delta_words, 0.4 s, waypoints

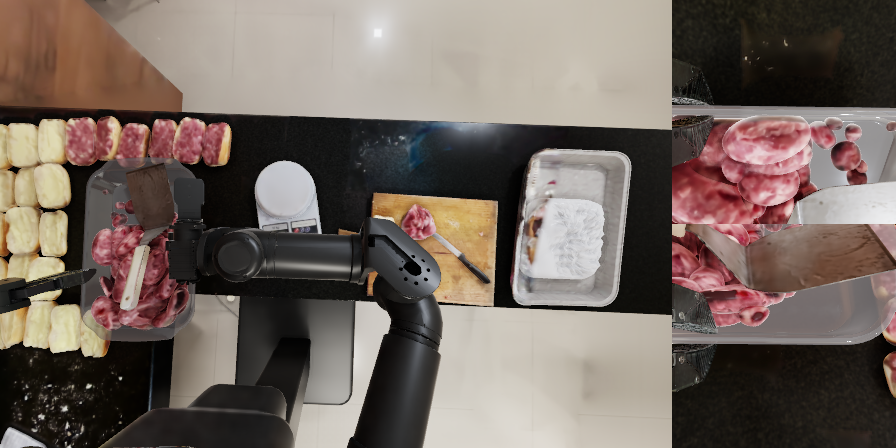R -343 697 -1, -41 91 8, 91 41 2, 7. L -591 700 -79, 43 88 20, 90 -44 2, 7. Camera 803, 0 100 5, 100 0 0

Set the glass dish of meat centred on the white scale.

R left 2 up 10 away 8 tipaway 1 tipleft 1 close 7 L left 2 up 6 away 6 tipaway 1 close 7
